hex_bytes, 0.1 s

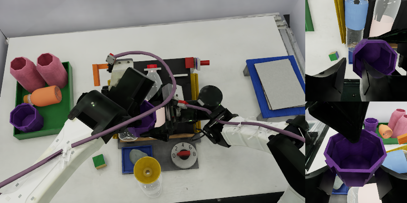R -38 712 284, -99 -2 -10, -10 1 99, 75. L -86 661 281, -7 82 56, 100 2 10, 33. Camera 888, -2 90 44, 100 2 0

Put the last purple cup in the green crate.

7FA80480680080080097B8008058027EF8057F7FFF
